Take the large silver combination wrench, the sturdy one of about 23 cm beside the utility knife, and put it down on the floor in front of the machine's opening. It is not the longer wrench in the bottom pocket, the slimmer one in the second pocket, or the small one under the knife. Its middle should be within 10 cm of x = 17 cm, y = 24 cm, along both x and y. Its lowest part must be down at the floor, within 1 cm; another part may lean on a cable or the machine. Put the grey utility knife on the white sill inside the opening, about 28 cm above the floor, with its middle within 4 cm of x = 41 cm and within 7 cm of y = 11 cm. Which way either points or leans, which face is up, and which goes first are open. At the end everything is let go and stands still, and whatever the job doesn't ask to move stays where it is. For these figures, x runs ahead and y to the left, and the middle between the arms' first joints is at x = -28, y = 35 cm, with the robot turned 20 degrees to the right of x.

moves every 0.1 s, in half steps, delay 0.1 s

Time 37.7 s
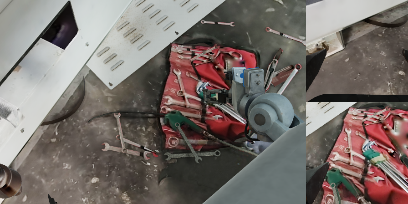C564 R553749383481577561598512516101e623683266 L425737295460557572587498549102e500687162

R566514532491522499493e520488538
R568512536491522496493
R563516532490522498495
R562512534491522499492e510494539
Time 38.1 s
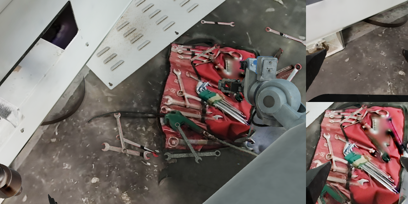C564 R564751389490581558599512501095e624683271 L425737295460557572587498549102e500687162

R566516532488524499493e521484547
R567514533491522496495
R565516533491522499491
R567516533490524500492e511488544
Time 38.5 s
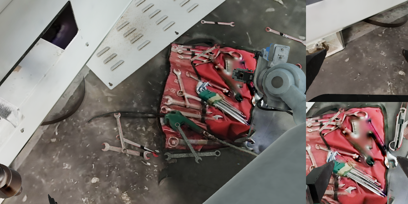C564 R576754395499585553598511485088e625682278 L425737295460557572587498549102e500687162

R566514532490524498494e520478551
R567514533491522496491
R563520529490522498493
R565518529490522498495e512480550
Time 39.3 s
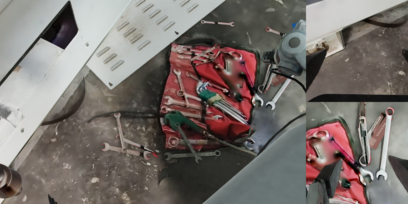C564 R602761407515592536588505452067e627676297 L425737295460557572587498549102e500687162

R533506516494510498493e517470539
R536508515495510497493
R532512510496512499495
R526510508496510499500e504484525
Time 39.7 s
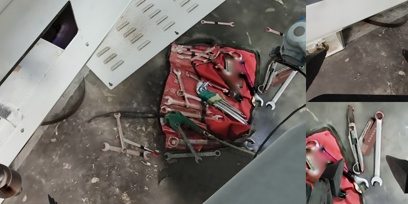C564 R607762410517593533585503447061e627674303 L425737295460557572587498549102e500687162

R523506509496508499500e510478527
R522502511497506498500
R517506507
R515506506498504499500
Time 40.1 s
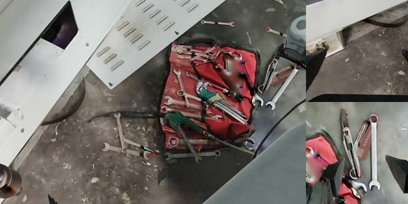C564 R611763412519594529582501442061e628671307 L425737295460557572587498549102e500687162

R515504506498506499500e505484518
R513502506e508482520
R511500505
R503504500
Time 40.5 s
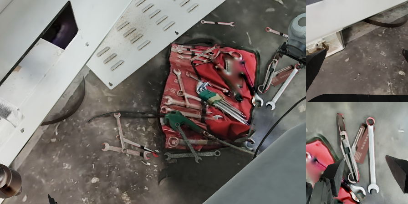C564 R613763413520594528580500441061e628669309 L425737295460557572587498549102e500687162

hold
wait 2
R502524487499502502494
R501546474499502502494
R503564461498502499489
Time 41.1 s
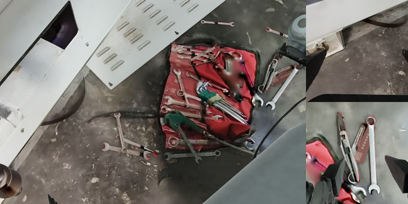C564 R613767411520594528580501440056e628670308 L425737295460557572587498549102e500687162

R504566459498502499492
R504558466498502499495
R506534477
R504528488
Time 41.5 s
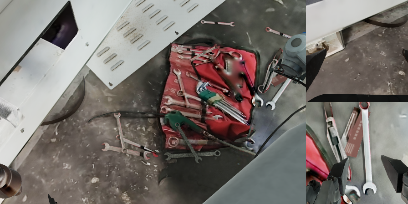C564 R613778405521594527579500439048e627673305 L425737295460557572587498549102e500687162

R503530495
R501534491
R503528492
R502520497
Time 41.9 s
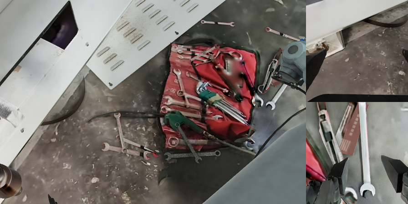C564 R614783404521594527579500439048e625675305 L425737295460557572587498549102e500687162

R501518496
R500516497
R501516496
R501516496
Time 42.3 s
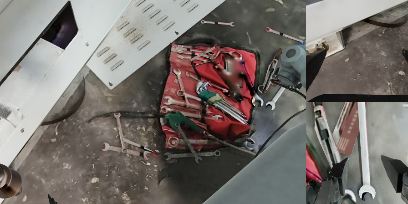C564 R614786403521594527579500439048e624676305 L425737295460557572587498549102e500687162

R501512496
R501506498
hold
hold
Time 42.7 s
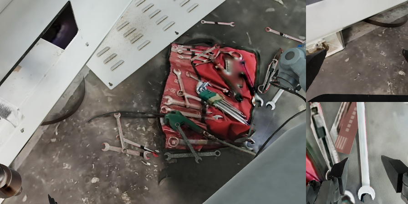C564 R614788403521594527579500439048e623677305 L425737295460557572587498549102e500687162

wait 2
R500518500
R500534500
R501538496
R502534497
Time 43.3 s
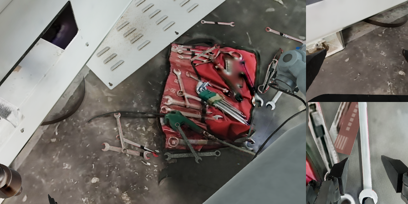C564 R614792403521594527579500439048e621677306 L425737295460557572587498549102e500687162

R501524498
R502518497
R501510498500502500493
R501506498500502500493
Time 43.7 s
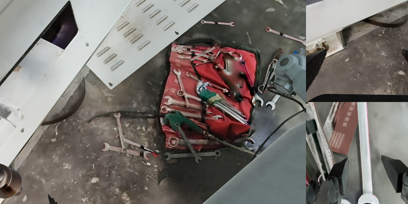C564 R614796403521594527579500439047e619679307 L425737295460557572587498549102e500687162

R500502500500500500460
R500502500500500500460
R500500500500500500468
R500500500500500500472
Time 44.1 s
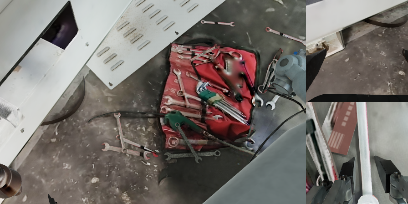C564 R614797403521594527579500438029e619679306 L425737295460557572587498549102e500687162

R500500500500500500471
R500500500500500500471
R500472500
R500444500
R501412508
R498394510
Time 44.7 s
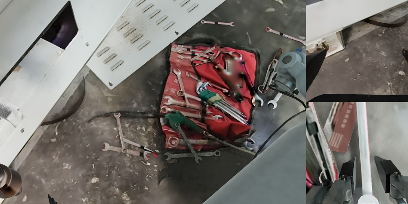C564 R614788402521594526578499438029e622677305 L425737295460557572587498549102e500687162

R495430507
R495474507
R498500496
hold
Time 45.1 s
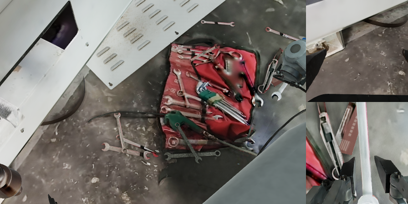C564 R614779403521594527579500438029e627674303 L425737295460557572587498549102e500687162

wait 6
R478488489500492500490
R454476478500484500490
R439468472500478500490
R436466472500478500490
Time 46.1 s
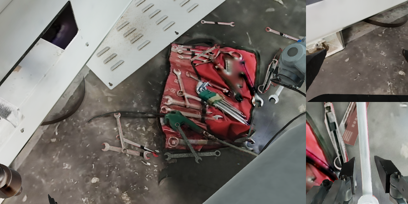C564 R608777399519594528583500444029e629673301 L425737295460557572587498549102e500687162

R441468473500480500490
R439472472502480501490
R437474471502478501490
R439476469500478500490
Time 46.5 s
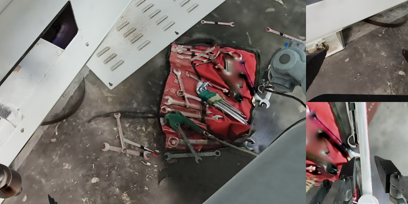C564 R595771392514594531591500458029e633670298 L425737295460557572587498549102e500687162

R439476472500478500490
R437476471502478501490
R439478469500478500490
R437482468500478500490
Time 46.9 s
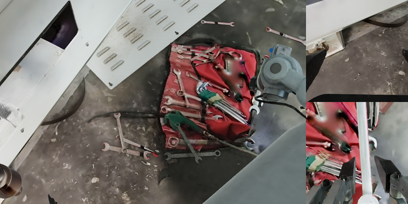C564 R584767387510594532596500471029e634669297 L425737295460557572587498549102e500687162

R435484471502478501490
R436484470502480501490e504490515
R437488468501480498490e502490518
R434488468501478498490
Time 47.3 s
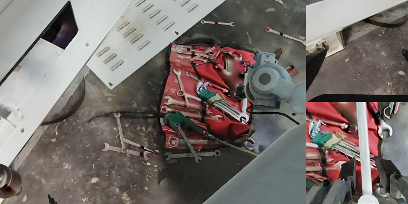C564 R570764379505594533599500487029e635668299 L425737295460557572587498549102e500687162

R431488469502480501490
R433490470500480503490
R430494468499478502490
R433494470500480500490e488502524
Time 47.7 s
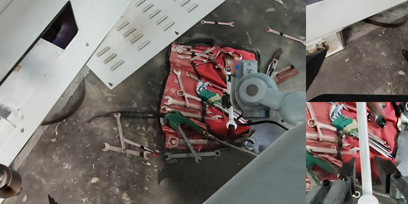C564 R558763372500594533600500502029e633669301 L425737295460557572587498549102e500687162

R431494469502480501490e486502527
R433496470502480501490
R434498468502480501490
R433498467502480501490
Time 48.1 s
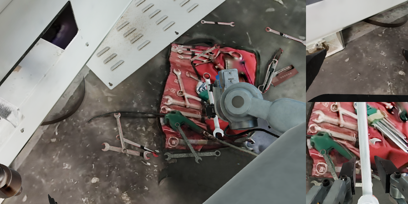C564 R545762365495594534599500516029e629671305 L425737295460557572587498549102e500687162

R431498466500480500490e477506530
R431496469499480502490e476502537
R434494473502478501490
R435496471502478501490
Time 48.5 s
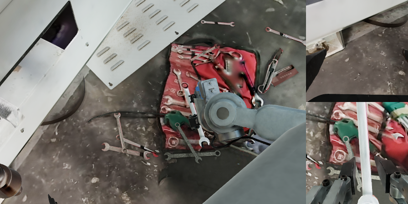C564 R532762359490594533595500530029e624673309 L425737295460557572587498549102e500687162

R432498464499480502490
R434498468500482500490e466506535
R430498471502480501490e463502542
R436498472502480501490
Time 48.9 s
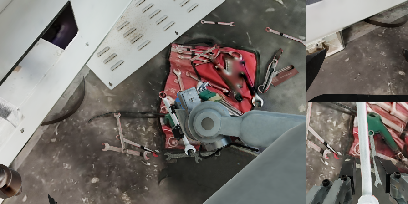C564 R518762351485594530590500543029e618676313 L425737295460557572587498549102e500687162

R437502471500480500490
R434504468500480500490e457508531
R436504472502480501490e455500539
R438510474502480501490
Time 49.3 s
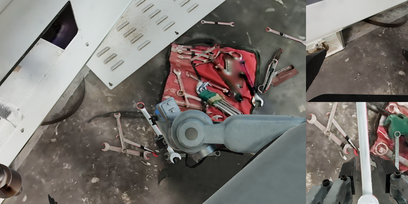C564 R507763345481594528584501555029e611678317 L425737295460557572587498549102e500687162

R436516470500480500490
R437518468500482500490e447506531
R440522475500490500490e442504530
R440526477
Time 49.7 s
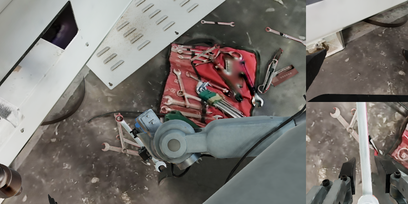C564 R493766338477594525576501565029e600680321 L425737295460557572587498549102e500687162

R441528473
R445534474
R447538478e437512507
R449540479e436506511
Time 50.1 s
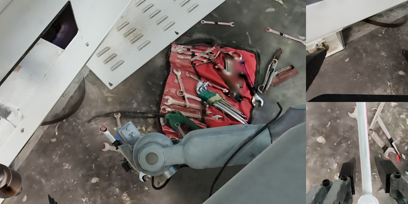C564 R482773331477594524576501565029e588685321 L425737295460557572587498549102e500687162

R449540482
R449542479
R450542477
R455542481
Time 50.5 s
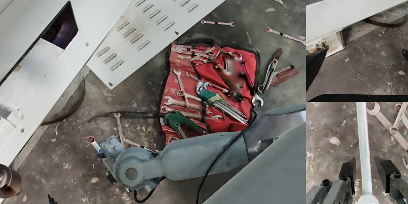C564 R472780326477594525575501566029e577687320 L425737295460557572587498549102e500687162

R464540489
R477532494e462498502
R486526500e471496507
R486526502
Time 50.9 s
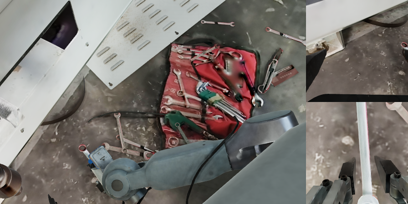C564 R466787322478594524576501565029e569689317 L425737295460557572587498549102e500687162

R492516501
R494514501
R494516505
R493518503
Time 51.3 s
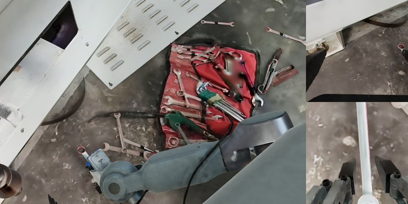C564 R465790322478594525576501566029e566689317 L425737295460557572587498549102e500687162

R495510504
R495508504
R495512504e489494509
R498514503e487494508
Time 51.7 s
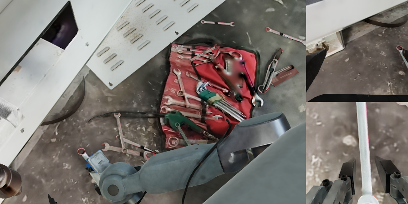C564 R464793322478594525576501565029e565689316 L425737295460557572587498549102e500687162

R498514506
R497508505502502501517
R495502504502502501518
R496498502502500501515
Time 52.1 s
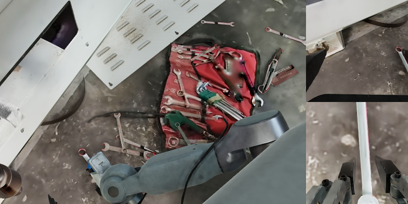C564 R464795322478594525576501565040e564689317 L425737295460557572587498549102e500687162

R499500504500500500505
hold
hold
hold
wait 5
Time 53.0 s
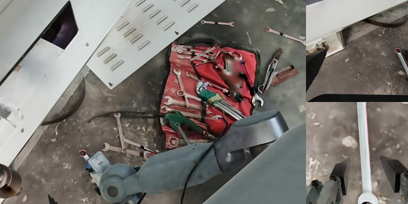C564 R464795322478594525576501565045e564688317 L425737295460557572587498549102e500687162

R502474501
R502446501
R514420512503504502500
R526410518508508503500
R550422530509514504500
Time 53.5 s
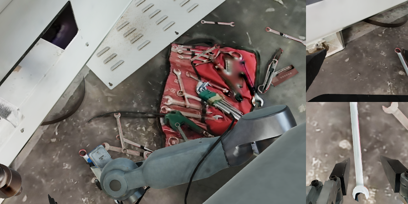C564 R468784326479594528578498563045e569687320 L425737295460557572587498549102e500687162

R560436530509516504500
R563452532508516503500
R551458528508514503500
R546464525508512503500e546496493
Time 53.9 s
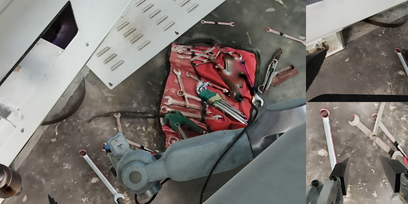C564 R481772335482591538585495552045e582684323 L425737295460557572587498549102e500687162

R548468526508512503500e547496492
R554474528506514502500
R553476530506512502500
R554480531508512503500
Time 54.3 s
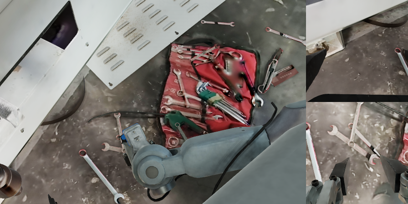C564 R491766341484589544589494544045e591682323 L425737295460557572587498549102e500687162

R557484533509514501500
R557488530507514500500
R554492531506512502500
R559496534508512503500e546490486
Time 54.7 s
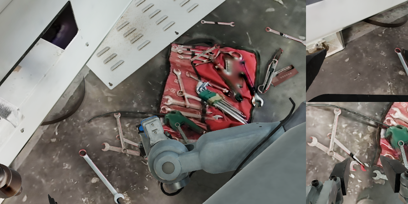C564 R502764348488586549593493536045e599680323 L425737295460557572587498549102e500687162

R557498533509512501500e543494481
R558502529506514502500
R559504534506514502500
R558504536507512500500
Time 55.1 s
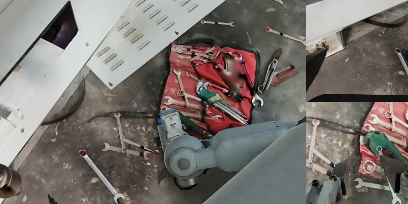C564 R513764356491583555596492527045e607677321 L425737295460557572587498549102e500687162

R556506532507512500500
R561508535509514501500
R561508535507514500500
R561508535507512500500e531492483
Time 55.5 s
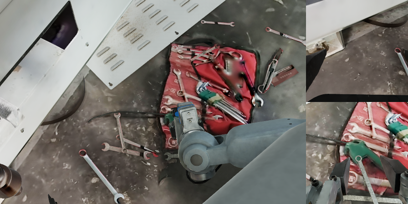C564 R527765364497579561598491516045e614674320 L425737295460557572587498549102e500687162

R560506537509512501500e531492480
R563508532507514500500
R562508534507514500500
R561508538506514502500
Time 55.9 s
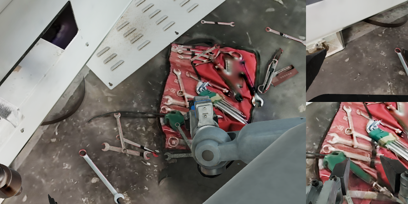C564 R537766371501576565599492508045e619671318 L425737295460557572587498549102e500687162

R562508536507512500500
R562506536507512500500
R564508535507514500500
R561506535507514500500e517496483
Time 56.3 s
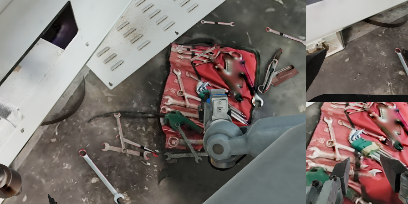C564 R549767379506573568600493499045e623668318 L425737295460557572587498549102e500687162

R561508535507514500500e517498483
R564508535509514501500
R562508534507512500500
R564508535507512500500
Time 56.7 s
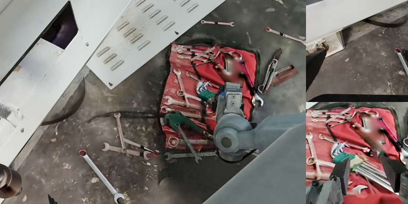C564 R562768388513568572599494488045e626667316 L425737295460557572587498549102e500687162

R564506538507514500500
R564508535507514500500
R562506536507514500500
R565508536507514500500
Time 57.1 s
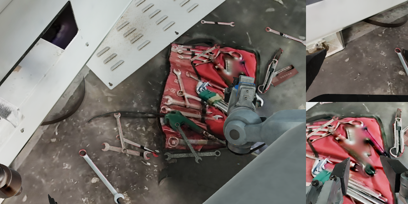C564 R572769394518565574598496480045e627666315 L425737295460557572587498549102e500687162

R562506536507514500500e506506485
R564510535507514500500e503510482
R564514535509514501500
R563514532507514500500
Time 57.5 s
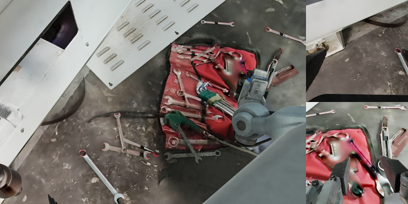C564 R586770404525560575595499469045e628667313 L425737295460557572587498549102e500687162

R560522530506512499500
R554530531506510499500
R551530528504508501500
R536518518
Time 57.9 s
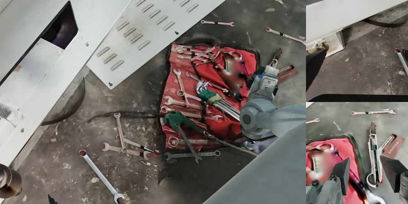C564 R596775410530558576593500463045e626670312 L425737295460557572587498549102e500687162

R527518514e492518484
R519524511e487522484
R524528504
R524522504
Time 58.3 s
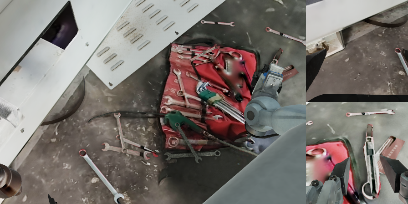C564 R601779413531557576593500462045e624672310 L425737295460557572587498549102e500687162

R514518505
R509514504
R508512503
R509512504
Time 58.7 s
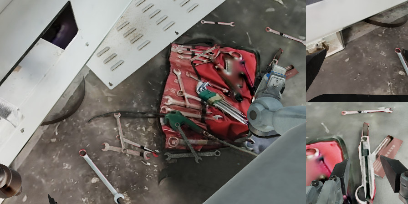C564 R603781414531557576593500462045e623673310 L425737295460557572587498549102e500687162

R509512504
R506512502
R503508500
R498504499
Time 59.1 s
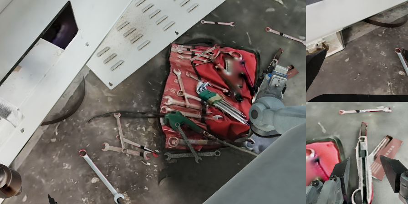C564 R605783415531557576593500462045e622674310 L425737295460557572587498549102e500687162

hold
R497502498
R498502496
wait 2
R498522499
R497542498
R502544497
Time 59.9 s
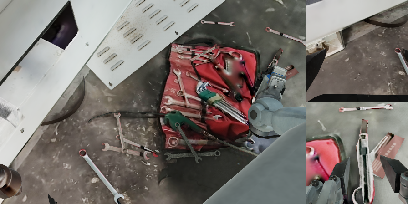C564 R603788414530558576593501462045e620676310 L425737295460557572587498549102e500687162

R507536500
R508524503
R503516502
R505506503
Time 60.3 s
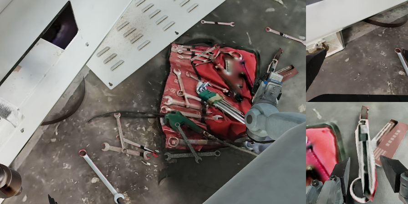C564 R604793414531558575593500462045e615680309 L425737295460557572587498549102e500687162

R502502504
R500500503501500498460
R500498503501500498460
R502498501501500498466
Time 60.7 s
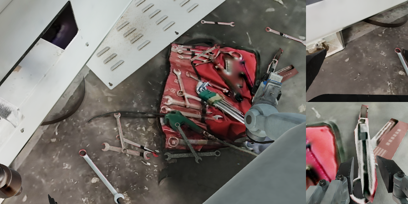C564 R604794414531558575593500462023e614681309 L425737295460557572587498549102e500687162

R503498502501500498477
R502498501500500500477
R502498501500500500477
R500472500e523490492
